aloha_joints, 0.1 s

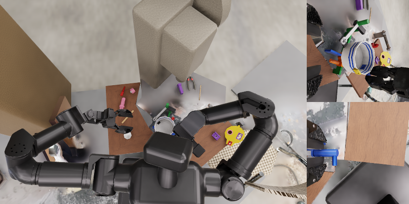R joints 69 -147 -59 -137 24 -31 61, 202 -80 126, 0 -2 -100, -73 68 -1, 13. L joints -7 105 -39 -129 53 -11 -36, 279 181 182, 8 -82 -57, -100 -9 0, 54. Camera 20 58 1302, 32 1 -95, 6 -100 1
[-0.114, 1.839, -0.675, -2.257, 0.917, -0.198, -0.635, 0.66, 1.209, -2.560, -1.029, -2.387, 0.416, -0.549, 1.066, 0.16]

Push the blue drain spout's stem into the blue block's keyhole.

[-0.114, 1.839, -0.675, -2.257, 0.917, -0.198, -0.635, 0.67, 1.210, -2.572, -1.034, -2.373, 0.410, -0.554, 1.060, 0.00]
